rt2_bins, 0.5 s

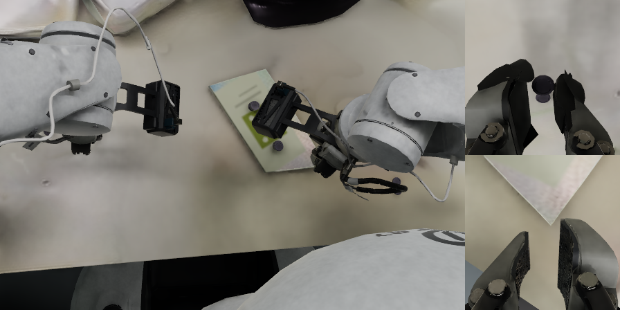R 254 -101 71, 0 0 -100, 86 -51 0, 18. L 289 241 49, 0 1 -100, -100 5 0, 12. Camera 139 196 842, 14 -20 -97, -3 -98 20

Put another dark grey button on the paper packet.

0 113 88 127 129 128 94 216 130 79 129 128 129 150 239
